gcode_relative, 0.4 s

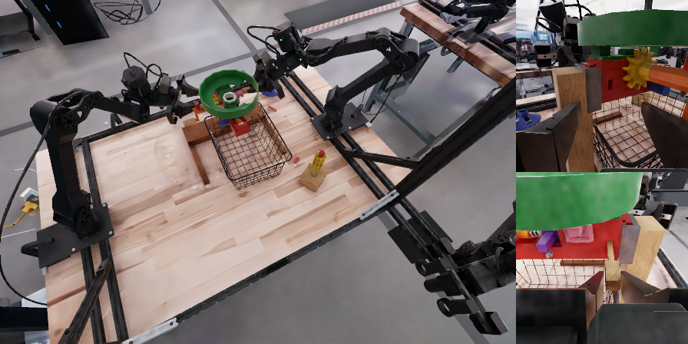R 142 -172 205, 4 93 -37, 100 -4 2, 14. L 180 -6 195, -51 -86 3, -86 51 0, 57. Camera -445 102 774, 44 -23 -87, -46 -89 1

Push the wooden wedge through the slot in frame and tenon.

T1 G91 G1 X0.5 Y4.1 Z0.1 A0.0 B0.0 C0.0 S0.0
T2 G91 G1 X0.0 Y0.0 Z0.0 A0.0 B0.0 C0.0 S58.0
